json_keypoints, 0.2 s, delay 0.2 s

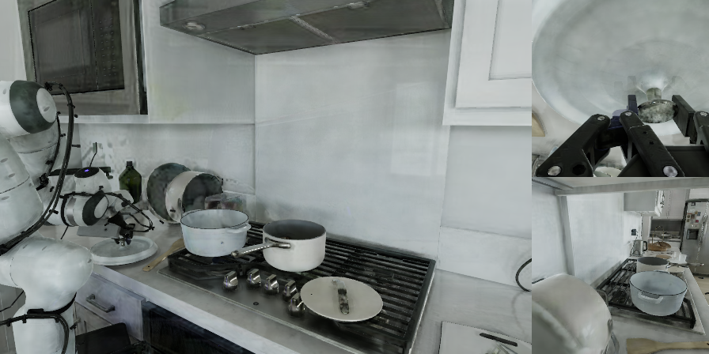R 230 422 49, 31 42 -85, -79 61 1, 36. Camera 72 -816 489, 53 83 -17, 84 -54 0
{"arm": {"points": [193.6, 371.3, 152.0, 252.7, 404.5, 49.0, 208.0, 438.8, 49.8]}}

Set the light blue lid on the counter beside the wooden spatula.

{"arm": {"points": [202.7, 363.4, 141.9, 250.3, 406.5, 40.1, 234.5, 419.1, 40.0]}}
